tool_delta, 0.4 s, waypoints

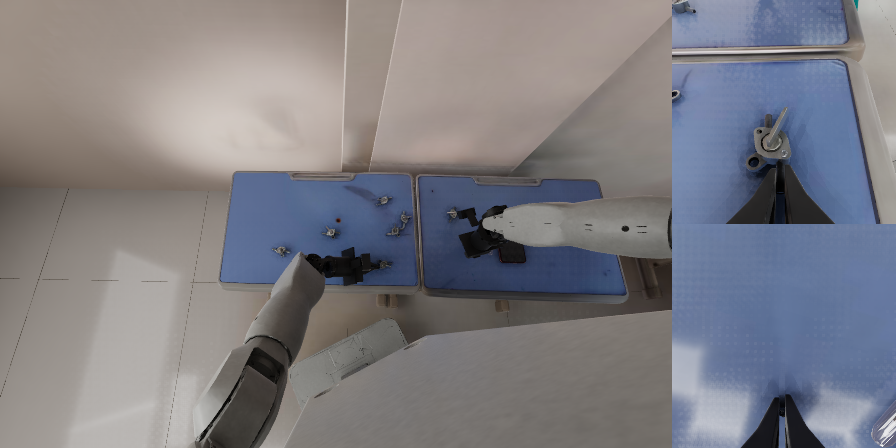R 403 962 263, 1 100 -8, 96 2 27, 4. L 117 969 218, 89 45 9, 6 9 -99, 5. Base. Head -26 70. Camera 975, 0 94 34, 100 0 0

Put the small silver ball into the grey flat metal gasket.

R506502483496510495496 L503501502500500500497 B500500500
